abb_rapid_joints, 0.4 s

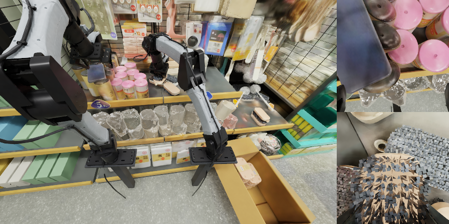R joints 34 136 140 -78 19 52, 459 8 64, 39 -13 -91, -35 -94 -2, 52. L joints 12 76 97 -84 7 10, 271 268 220, 47 -2 -88, 0 -100 2, 98. Camera -246 -2 469, 69 -4 -72, -4 -100 2
T_ROB_R: MoveAbsJ [33.6,136.3,139.8,-78.0,18.7,51.7], vmax, fine, tool0;
T_ROB_R: g_MoveTo 51.8;
T_ROB_L: MoveAbsJ [12.2,76.2,97.2,-84.1,6.8,10.4], vmax, fine, tool0;
T_ROB_L: g_MoveTo 98.2;

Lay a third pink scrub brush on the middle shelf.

T_ROB_R: MoveAbsJ [33.3,127.5,139.8,-77.9,19.7,51.5], vmax, fine, tool0;
T_ROB_R: g_MoveTo 11.4;
